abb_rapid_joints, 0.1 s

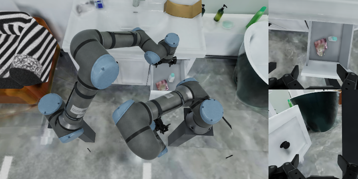R joints 34 -156 -131 -49 88 196, 78 -256 -237, 53 -73 -42, -85 -46 -27, 88. L joints -139 -127 -89 -52 94 -55, 360 -193 16, 8 1 -100, 10 -100 -1, 87. Camera -299 -27 1120, 40 1 -92, 4 -100 1
T_ROB_R: MoveAbsJ [33.5,-155.7,-130.5,-48.7,87.6,195.8], vmax, fine, tool0;
T_ROB_R: g_MoveTo 87.6;
T_ROB_L: MoveAbsJ [-139.2,-126.8,-88.6,-52.4,93.7,-55.1], vmax, fine, tool0;
T_ROB_L: g_MoveTo 87.0;

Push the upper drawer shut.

T_ROB_R: MoveAbsJ [21.1,-157.1,-131.9,-45.2,76.5,190.4], vmax, fine, tool0;
T_ROB_L: MoveAbsJ [-133.1,-118.3,-96.9,-46.1,101.5,-50.2], vmax, fine, tool0;
T_ROB_L: g_MoveTo 87.4;
